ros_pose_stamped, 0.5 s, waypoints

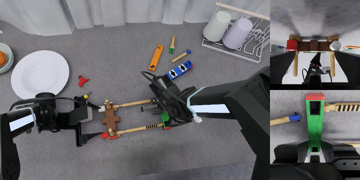R 354 -164 42, 34 -5 -94, 12 99 -1, 26. L 360 75 45, -11 -86 -50, 99 -12 0, 88. Camera 157 6 756, 36 -11 -92, -29 -96 1
right_pose: {position: {x: 0.3544, y: -0.1642, z: 0.0419}, orientation: {x: 0.058, y: 0.983, z: -0.014, w: 0.174}}
right_gripper: {position: 0.0259}
left_pose: {position: {x: 0.3598, y: 0.0747, z: 0.0450}, orientation: {x: 0.648, y: 0.573, z: -0.376, w: 0.332}}
left_gripper: {position: 0.0884}

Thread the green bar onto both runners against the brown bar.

right_pose: {position: {x: 0.3543, y: -0.1621, z: 0.0409}, orientation: {x: 0.058, y: 0.983, z: -0.008, w: 0.173}}
right_gripper: {position: 0.0000}
left_pose: {position: {x: 0.3600, y: 0.0748, z: 0.0477}, orientation: {x: 0.650, y: 0.574, z: -0.375, w: 0.328}}
left_gripper: {position: 0.0896}
